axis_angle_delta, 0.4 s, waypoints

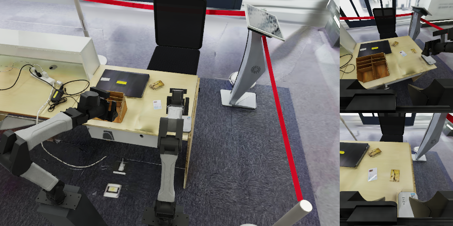R 581 -207 94, 78 6 -63, 8 -100 0, 72. L 392 106 227, 83 -22 -52, -26 -96 0, 70. Camera -300 -329 1087, 65 12 -75, 18 -98 0

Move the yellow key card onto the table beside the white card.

right position: -4.9 -1.1 7.5; rotation: 0.09 -0.98 -0.19 5.5; gripper: 7.2
left position: 0.0 0.0 0.0; gripper: 7.0
